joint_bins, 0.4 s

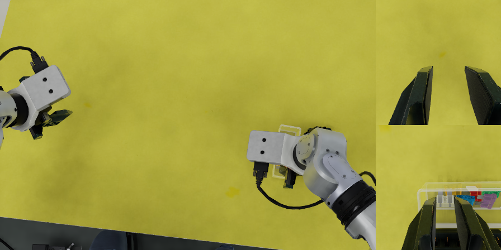R joints -74 -75 75 -12 27 41 58, 258 -184 26, -1 18 -98, 99 -10 -3, 17. L joints -59 79 -42 1 -41 43 -54, 320 199 94, 33 -44 -83, -84 -54 -4, 31. Camera 106 -26 992, 21 2 -98, 8 -100 0

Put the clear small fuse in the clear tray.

128 128 128 128 128 128 128 0 128 128 128 128 128 128 128 100
